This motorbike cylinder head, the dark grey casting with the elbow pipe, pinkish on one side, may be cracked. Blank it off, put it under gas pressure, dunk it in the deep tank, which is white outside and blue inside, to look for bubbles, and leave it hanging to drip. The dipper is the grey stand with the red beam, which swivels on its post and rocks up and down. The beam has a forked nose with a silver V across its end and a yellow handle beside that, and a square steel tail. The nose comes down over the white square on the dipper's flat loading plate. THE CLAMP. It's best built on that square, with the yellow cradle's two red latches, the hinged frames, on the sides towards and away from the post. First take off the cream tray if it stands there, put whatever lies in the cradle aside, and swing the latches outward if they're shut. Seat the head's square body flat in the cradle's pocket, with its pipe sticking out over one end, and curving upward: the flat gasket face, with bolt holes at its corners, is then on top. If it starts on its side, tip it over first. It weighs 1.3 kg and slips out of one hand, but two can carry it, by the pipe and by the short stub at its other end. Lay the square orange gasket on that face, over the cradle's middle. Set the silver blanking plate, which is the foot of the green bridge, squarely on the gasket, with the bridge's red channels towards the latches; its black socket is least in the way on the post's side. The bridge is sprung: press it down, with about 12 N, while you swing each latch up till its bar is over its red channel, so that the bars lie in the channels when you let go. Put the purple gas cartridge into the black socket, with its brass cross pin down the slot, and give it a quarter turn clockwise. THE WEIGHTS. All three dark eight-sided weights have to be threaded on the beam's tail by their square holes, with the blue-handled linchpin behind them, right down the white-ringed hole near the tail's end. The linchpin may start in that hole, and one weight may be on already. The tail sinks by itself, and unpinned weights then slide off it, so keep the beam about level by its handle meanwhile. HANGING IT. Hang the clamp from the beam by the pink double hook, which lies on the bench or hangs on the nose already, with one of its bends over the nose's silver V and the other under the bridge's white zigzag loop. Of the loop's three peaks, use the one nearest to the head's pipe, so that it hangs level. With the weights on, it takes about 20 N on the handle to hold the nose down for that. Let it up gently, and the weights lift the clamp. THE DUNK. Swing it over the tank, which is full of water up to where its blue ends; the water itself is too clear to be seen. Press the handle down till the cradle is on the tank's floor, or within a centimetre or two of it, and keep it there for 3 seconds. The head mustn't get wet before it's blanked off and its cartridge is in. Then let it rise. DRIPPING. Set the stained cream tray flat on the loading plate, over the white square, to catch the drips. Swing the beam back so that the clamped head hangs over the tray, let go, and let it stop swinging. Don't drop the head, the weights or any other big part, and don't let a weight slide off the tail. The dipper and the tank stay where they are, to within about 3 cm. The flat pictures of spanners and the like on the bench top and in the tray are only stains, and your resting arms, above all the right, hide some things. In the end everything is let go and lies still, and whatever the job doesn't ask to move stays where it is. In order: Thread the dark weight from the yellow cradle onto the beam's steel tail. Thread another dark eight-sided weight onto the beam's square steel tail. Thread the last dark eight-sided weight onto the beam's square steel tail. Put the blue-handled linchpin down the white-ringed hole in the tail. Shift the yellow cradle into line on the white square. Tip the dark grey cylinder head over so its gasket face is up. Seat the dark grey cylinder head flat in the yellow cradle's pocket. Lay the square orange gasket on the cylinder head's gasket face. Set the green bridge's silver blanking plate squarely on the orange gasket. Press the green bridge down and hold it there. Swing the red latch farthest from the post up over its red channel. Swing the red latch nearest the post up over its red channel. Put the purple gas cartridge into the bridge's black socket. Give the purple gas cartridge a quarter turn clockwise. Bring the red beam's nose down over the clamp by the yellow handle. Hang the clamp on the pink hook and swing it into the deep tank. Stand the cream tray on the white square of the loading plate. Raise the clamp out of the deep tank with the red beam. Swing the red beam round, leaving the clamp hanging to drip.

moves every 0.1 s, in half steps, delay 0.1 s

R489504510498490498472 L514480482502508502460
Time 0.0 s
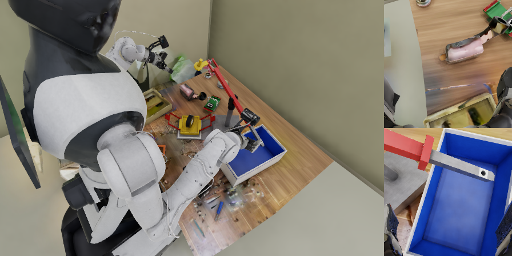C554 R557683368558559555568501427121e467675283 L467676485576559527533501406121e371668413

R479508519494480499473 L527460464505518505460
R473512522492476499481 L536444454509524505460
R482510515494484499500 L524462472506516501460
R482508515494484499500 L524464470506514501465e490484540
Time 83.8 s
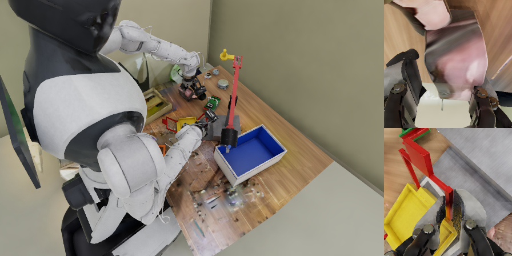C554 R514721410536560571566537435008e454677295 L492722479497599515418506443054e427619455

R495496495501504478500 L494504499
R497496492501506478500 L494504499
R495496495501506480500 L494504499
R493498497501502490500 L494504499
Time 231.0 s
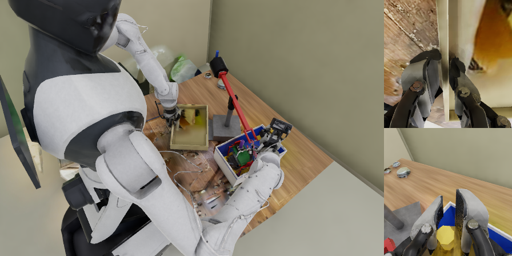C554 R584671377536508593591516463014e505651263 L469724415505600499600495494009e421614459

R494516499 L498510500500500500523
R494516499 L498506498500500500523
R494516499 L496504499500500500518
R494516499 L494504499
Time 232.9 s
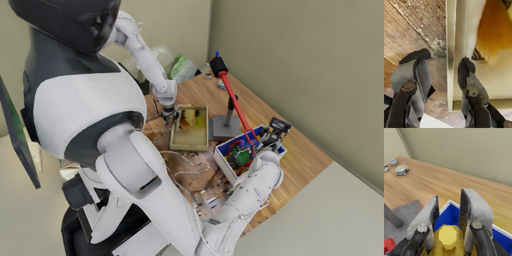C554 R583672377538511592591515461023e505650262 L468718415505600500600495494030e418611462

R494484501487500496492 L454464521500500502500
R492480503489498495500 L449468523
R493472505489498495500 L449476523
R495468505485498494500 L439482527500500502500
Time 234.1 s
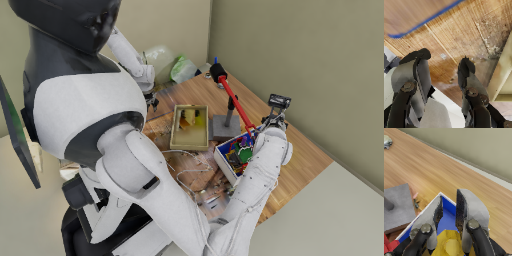C554 R582657378540541582591489461015e512639261 L440709427501600501600499495030e390601468

R492446525480496491500 Le514484500
R491450523485496492500 L502498502
R494462517487496494500
R496470513491498495500
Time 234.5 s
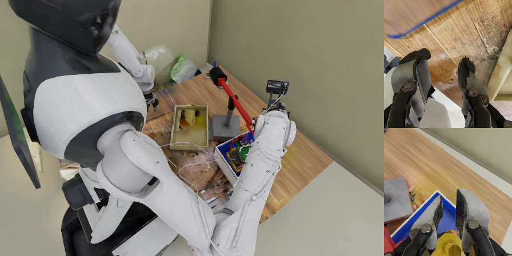C554 R581649382540549577592480465015e517637266 L440709428501600501600499494030e391600468

R495476511493498497500
R497480508495498497500
R497480508495498497500 Le514486498
R497484507 Le514484498
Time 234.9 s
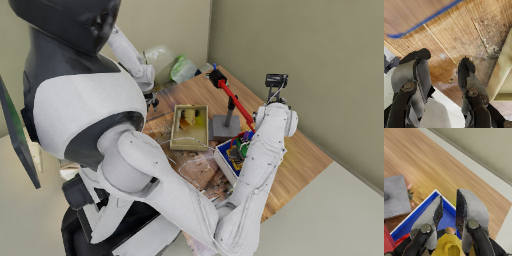C554 R580647383540552575592477467015e519637268 L440709427501600500600499495030e392599468

R497482508496500499494
R497484507495500497494
R499486506
R498492502
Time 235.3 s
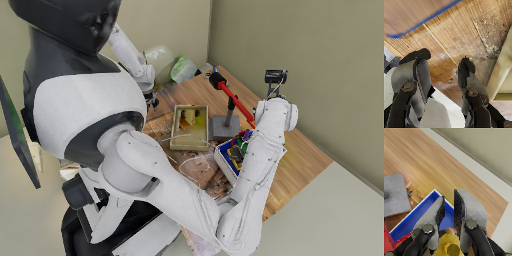C554 R580644384541554574591475468010e520636270 L440709427501600501600499494030e393598468

R498496502
R498496502
R498496502
hold
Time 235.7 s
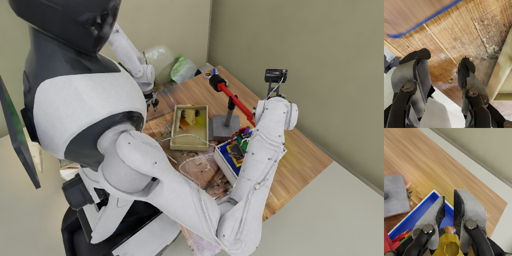C554 R580644384541553574591475468009e520636271 L440709427501600501600499494030e393598468

hold
hold
hold
hold
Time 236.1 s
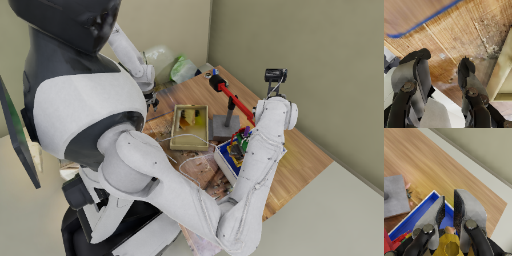C554 R580643384541553574591474468009e520636271 L440709427501600501600499494030e393598468

R500500500500500500532
R500500500498500500532
R500500500500500500523
R500498500502498500506
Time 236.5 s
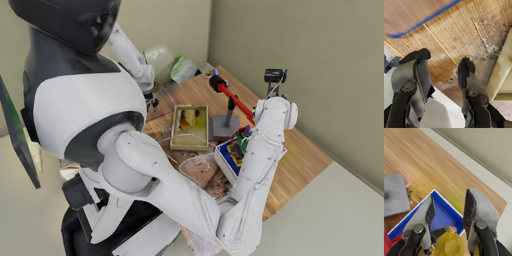C554 R580644384541554574591474468040e520636271 L440709427501600501600499494030e393598468

hold
hold
hold
R496490484510498497500
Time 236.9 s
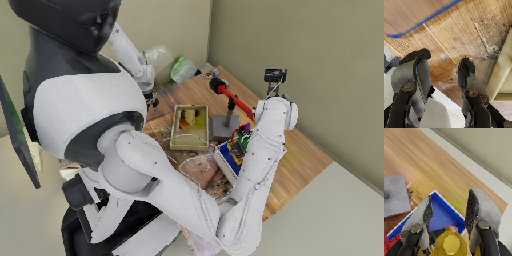C554 R580644384541553574591475468040e519635269 L440709427501600501600499494030e393598468

R490480471521496493500
R488486469519496493500
R489500479512496496500
R490500487508496499500
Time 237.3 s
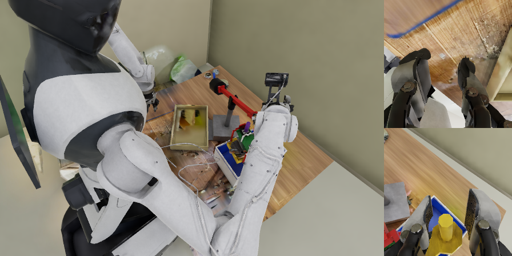C554 R578640380541542581591475467040e516634262 L440709427501600501600499494030e393598468

R492498487508498499500
R492496487510498497500
R492498487510498497500
R495502493
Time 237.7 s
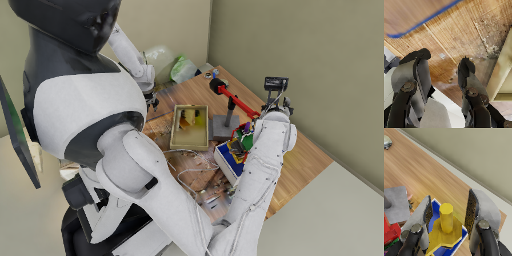C554 R577639377540535585591475467040e513632257 L440709427501600501600499494030e393598468

R495504497
hold
hold
hold
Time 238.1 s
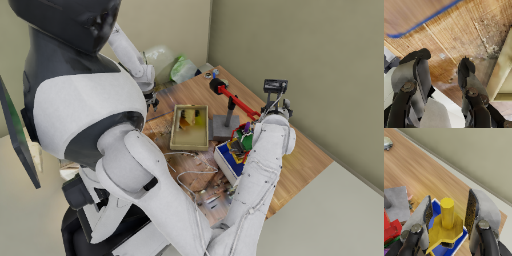C554 R577639377540535585591475467040e512633256 L440709427501600501600499494030e393598468

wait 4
Re496528513
Re490554526
Re485566535
Re483566539
R504500497e480570545
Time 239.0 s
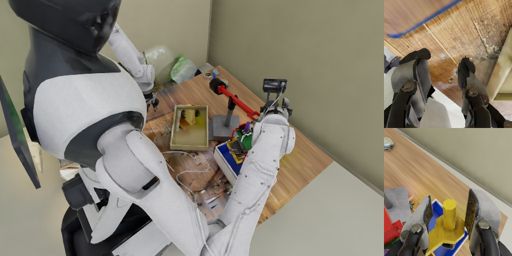C554 R576639377540535585591475467040e511640259 L440709427501600501600499494030e393598468

R505502495e477574552
R507502493e474574558
R507504491e477560552
R507506491
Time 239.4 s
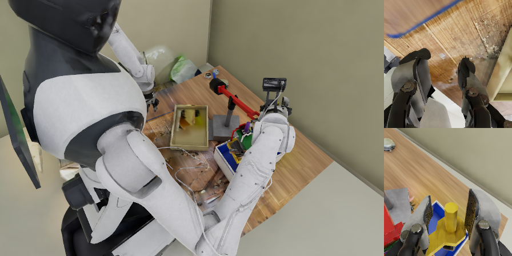C554 R576638378539534585591475467040e508650266 L440709427501600501600499494030e393598468

R505508493
R503506495
R501502496
hold
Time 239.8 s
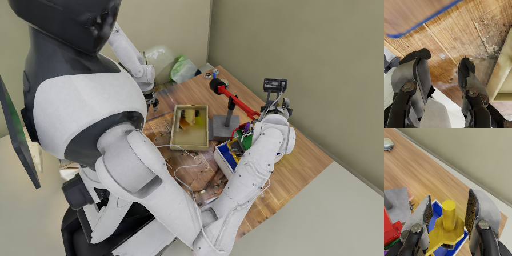C554 R577639377540534585591476467040e507653269 L440709427501600501600499494030e393598468

hold
hold
hold
hold
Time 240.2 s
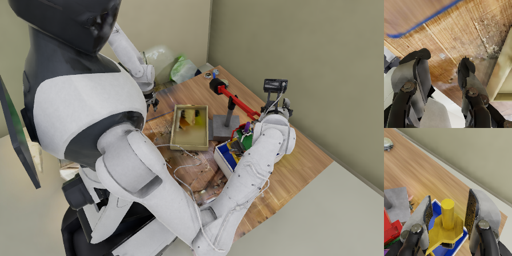C554 R577639377540535585591476467040e506654270 L440709427501600501600499494030e393598468

hold
R503504506498500500478
R505508509498498498478
R505504509500498500476
